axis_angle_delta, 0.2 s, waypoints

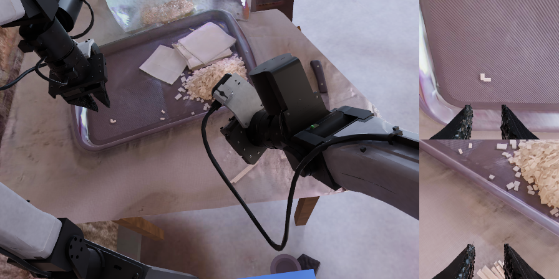R 310 144 49, 20 72 -66, 95 -31 -5, 25. L 284 410 70, -7 -2 -100, 58 -82 -2, 25. Camera 75 2 536, 36 31 -88, 35 -92 -18

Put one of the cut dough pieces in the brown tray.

right position: 0.0 -2.4 4.8; rotation: 0.80 -0.58 0.15 7.5; gripper: 2.6
left position: 0.5 0.1 2.5; rotation: 0.27 -0.96 0.01 3.7; gripper: 2.6
